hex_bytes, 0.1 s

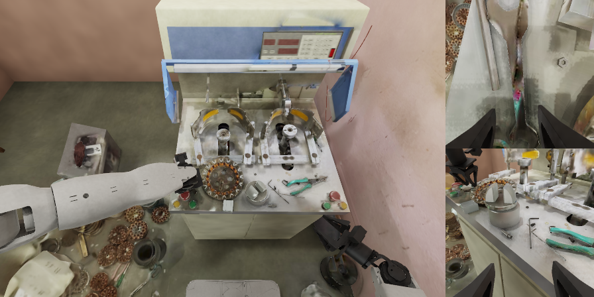R 324 738 169, -69 19 70, 71 -2 70, 53. L -132 807 341, -10 95 29, 95 0 31, 39. Base. Head 0 58. Camera 831, 0 85 53, 100 0 0

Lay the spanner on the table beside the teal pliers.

80080080080080080067A82A81D8067F481180A8D6800800800800800
